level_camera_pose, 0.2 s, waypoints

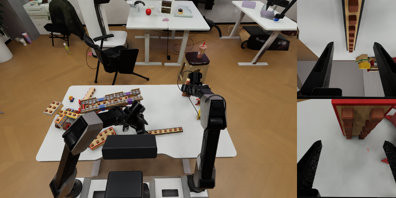R 288 675 632, 12 70 70, 98 4 -21, 85. L 0 722 356, 51 86 7, -10 -3 99, 54. Camera 804, 1 78 63, 100 -1 0
R572669408512570570598504479085 L500680339551586507490497599054

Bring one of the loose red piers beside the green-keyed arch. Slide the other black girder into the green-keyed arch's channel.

R574670410513570570598503479085 L502683339551586507489499599053
